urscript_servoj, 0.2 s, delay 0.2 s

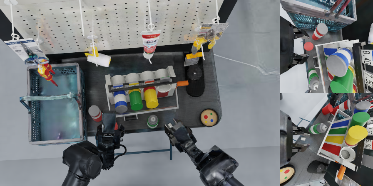R joints -21 -36 53 -88 -39 26 -10, 497 -127 65, 67 36 -65, 54 -83 10, 32. L joints -18 15 -27 -92 59 61 48, 492 108 102, 54 -3 -84, -9 -100 -2, 59. Camera 280 4 1603, 22 -1 -97, -4 -100 0
servoj([-0.3704, -0.6255, 0.9247, -1.5366, -0.6821, 0.4492, -0.1721]) # right
rq_move(178) # right
servoj([-0.3099, 0.2593, -0.4654, -1.6115, 1.0306, 1.0615, 0.8327]) # left
rq_move(113) # left

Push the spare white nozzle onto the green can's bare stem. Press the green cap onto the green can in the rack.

servoj([-0.6056, -0.7116, 1.3244, -1.5750, -0.0697, 0.4635, -0.0262]) # right
rq_move(179) # right
servoj([-0.3476, 0.3492, -0.6783, -1.7508, 0.8750, 1.0635, 0.7696]) # left
rq_move(101) # left
